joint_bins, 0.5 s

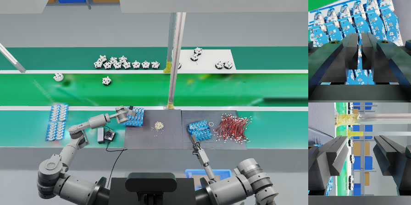R joints 77 -80 -118 -79 -132 39 59, 388 -290 134, 94 34 0, 0 1 100, 35. L joints 34 76 -25 -69 -40 69 -50, 608 180 102, 35 -13 -93, -34 -94 0, 4. Camera -80 -19 1463, 51 2 -86, 1 -100 -1

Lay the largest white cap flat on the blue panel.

128 128 128 128 128 128 128 129 129 129 129 144 125 116 137 0
